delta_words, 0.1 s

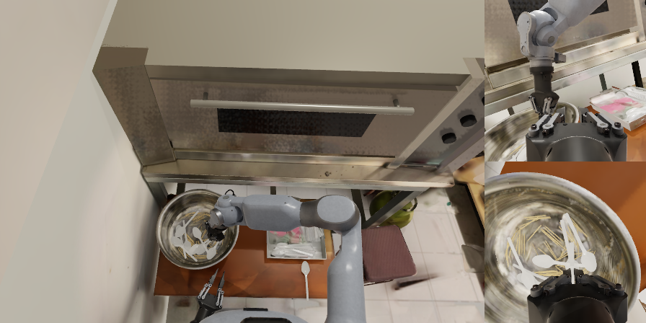R -102 1226 336, -26 96 -7, 58 10 -81, 6. L -50 1125 189, 33 10 94, 90 25 -35, 24. Camera 1316, 2 87 50, 100 -2 0

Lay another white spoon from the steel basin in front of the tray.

R left 9 up 30 near 4 cw 9 tipleft 2 close 6 L right 0 tipaway 0 open 1
